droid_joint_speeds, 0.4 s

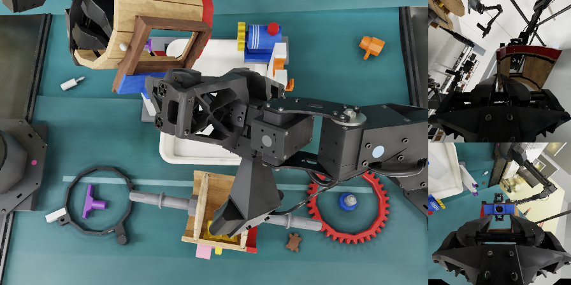R joints 13 5 -15 -46 57 -78, 13 56 400, 47 73 -49, -37 67 64, 47. L joints 49 0 25 -92 105 -15, 81 131 350, -81 -57 13, 44 -46 77, 8. Camera -176 0 785, 30 2 -95, 3 -100 -1

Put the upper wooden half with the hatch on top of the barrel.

[-0.04, 0.07, -0.03, 0.00, -0.05, 0.00, 0.31, 0.00, 0.00, 0.00, 0.00, 0.00, 0.00, 1.00]
